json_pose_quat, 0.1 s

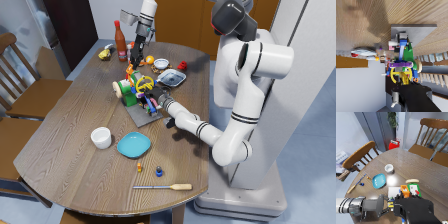R 435 -56 286, 29 36 -89, 64 -76 -11, 24. L 364 -30 183, 63 -75 -19, 77 64 1, 18. Camera 158 725 807, 11 -70 -71, -99 -15 -1
{"right": {"position": [0.435, -0.056, 0.286], "rotation": [0.129, -0.917, -0.319, -0.202], "gripper": 0.024}, "left": {"position": [0.364, -0.030, 0.183], "rotation": [0.576, 0.329, 0.699, -0.267], "gripper": 0.018}}

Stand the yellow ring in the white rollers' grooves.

{"right": {"position": [0.434, -0.056, 0.278], "rotation": [0.129, -0.918, -0.319, -0.198], "gripper": 0.000}, "left": {"gripper": 0.000}}
